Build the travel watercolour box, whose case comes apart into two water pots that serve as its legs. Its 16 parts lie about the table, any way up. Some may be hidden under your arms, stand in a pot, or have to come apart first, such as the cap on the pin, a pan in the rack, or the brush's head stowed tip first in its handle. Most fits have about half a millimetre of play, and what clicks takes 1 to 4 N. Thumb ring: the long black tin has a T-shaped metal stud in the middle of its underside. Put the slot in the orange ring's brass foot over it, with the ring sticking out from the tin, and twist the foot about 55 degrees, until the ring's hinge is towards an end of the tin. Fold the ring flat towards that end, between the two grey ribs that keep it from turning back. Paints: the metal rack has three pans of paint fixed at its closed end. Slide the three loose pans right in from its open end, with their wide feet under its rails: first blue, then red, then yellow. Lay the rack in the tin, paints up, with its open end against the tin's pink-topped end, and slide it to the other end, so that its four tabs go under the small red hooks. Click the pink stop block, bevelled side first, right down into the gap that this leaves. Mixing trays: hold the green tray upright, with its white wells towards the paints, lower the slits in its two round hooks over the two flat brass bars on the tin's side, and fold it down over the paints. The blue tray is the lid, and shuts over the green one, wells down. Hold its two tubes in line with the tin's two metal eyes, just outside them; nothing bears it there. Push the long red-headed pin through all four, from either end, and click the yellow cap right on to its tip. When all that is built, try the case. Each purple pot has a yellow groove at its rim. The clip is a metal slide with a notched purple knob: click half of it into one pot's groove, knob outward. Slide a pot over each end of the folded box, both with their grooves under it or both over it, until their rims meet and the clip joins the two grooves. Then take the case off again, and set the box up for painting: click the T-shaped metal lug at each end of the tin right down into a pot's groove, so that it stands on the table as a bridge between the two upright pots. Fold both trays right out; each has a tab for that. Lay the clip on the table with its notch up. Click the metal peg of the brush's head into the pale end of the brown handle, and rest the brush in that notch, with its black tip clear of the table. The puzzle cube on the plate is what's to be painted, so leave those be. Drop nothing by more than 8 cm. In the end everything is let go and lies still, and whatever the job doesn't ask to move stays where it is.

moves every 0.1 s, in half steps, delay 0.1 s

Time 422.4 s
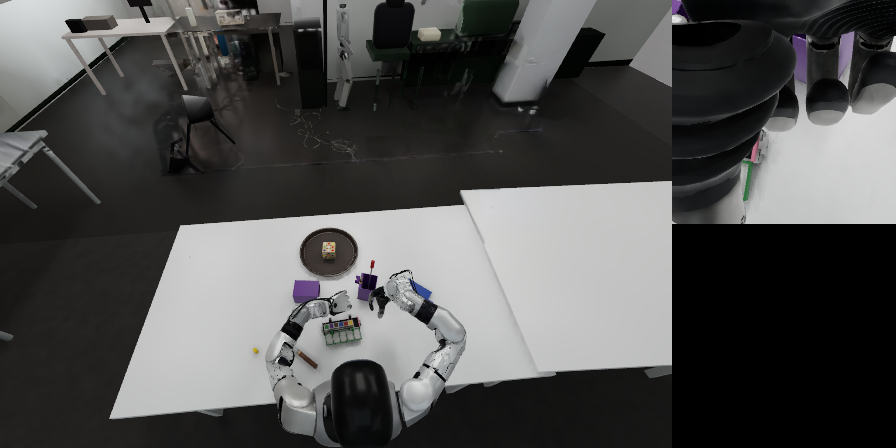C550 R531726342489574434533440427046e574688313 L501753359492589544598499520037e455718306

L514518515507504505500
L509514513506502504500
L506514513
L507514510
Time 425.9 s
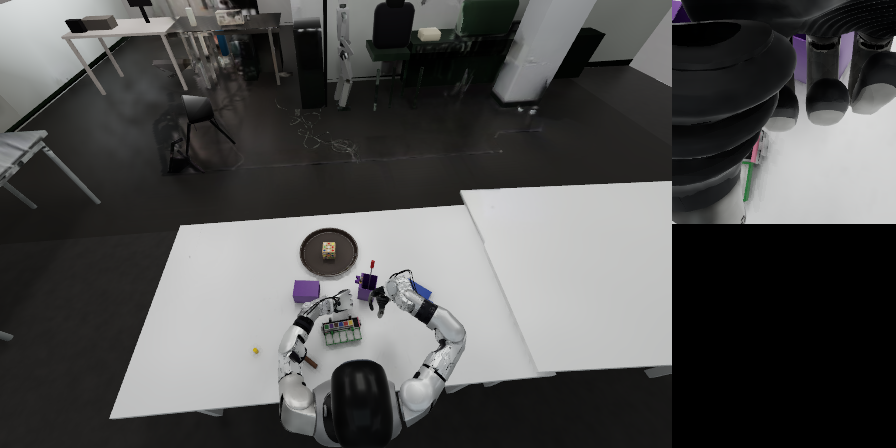C550 R531726342489574434533440427046e574688313 L503762366489587549599502517015e464717310

L505486502
L504492503
L504494500
L504494500
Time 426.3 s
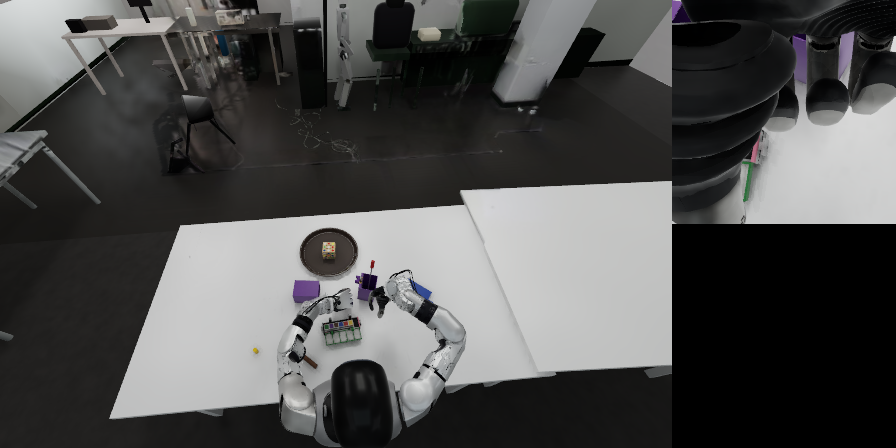C550 R531726342489574434533440427046e574688313 L503760366490587549599502517015e463717310

L503496501
hold
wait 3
R497502499500506504508 L500496496498500492490
R495502498499512512508 L500490491495500485490
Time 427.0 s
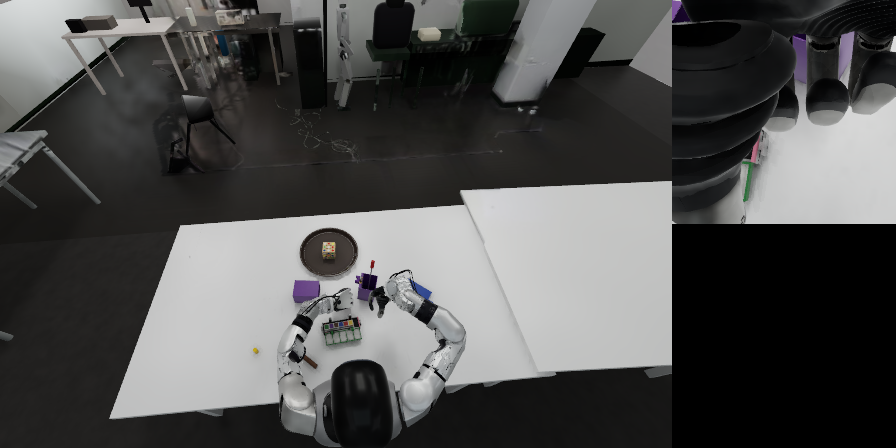C550 R531726342488574434533440427046e574689312 L503760366491587548599501517015e463717310

R491504495498522519500 L499482485491500473490
R490504494499528525500 L501478479488500466490
R488502495501532529500 L501474475487500460490
R488500495502532530500 L505470473488500457490
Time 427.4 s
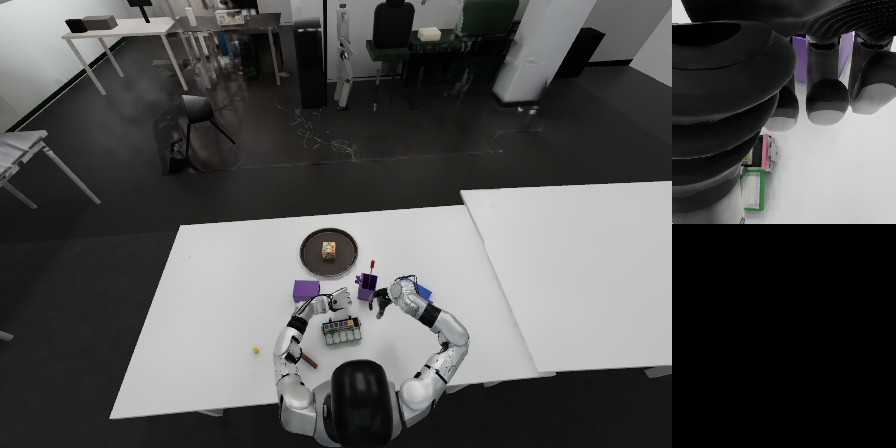C550 R531727341471572437529443423048e577691310 L503757364505590543597486518015e460718309

R488500493502532530500 L504468476488500457490
R488500493502532530500 L505468475488500457490
R487500491502532530500 L504470476487500455490
R486498489502530530500 L501470475487500455490
